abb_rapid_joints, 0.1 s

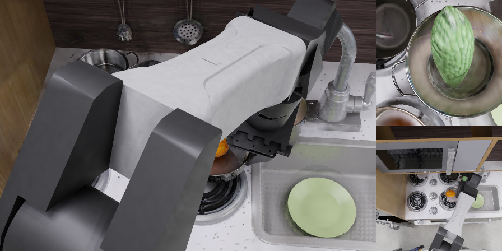R joints -28 111 87 -48 -12 -12, 364 -168 56, 37 3 -93, -22 -97 -12, 5. Camera -5 -118 607, 60 4 -80, 7 -100 0
MoveAbsJ [-28.5,111.3,87.2,-47.5,-11.9,-12.3], vmax, fine, tool0;
g_MoveTo 4.7;

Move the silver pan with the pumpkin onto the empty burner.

MoveAbsJ [-29.7,113.4,86.0,-45.5,-13.0,-16.0], vmax, fine, tool0;
g_MoveTo 0.0;
